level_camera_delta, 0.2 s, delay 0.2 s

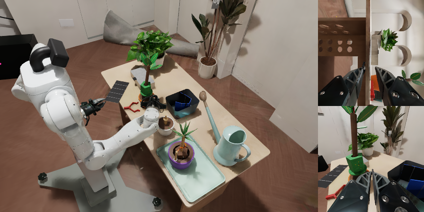R -22 916 892, 5 27 96, 99 9 -8, 0. L -380 1079 1017, 74 0 67, 0 -100 0, 25. Camera 1082, 0 74 67, 100 0 0

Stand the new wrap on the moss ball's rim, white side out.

R500500500500500500500 L509501523500500501499
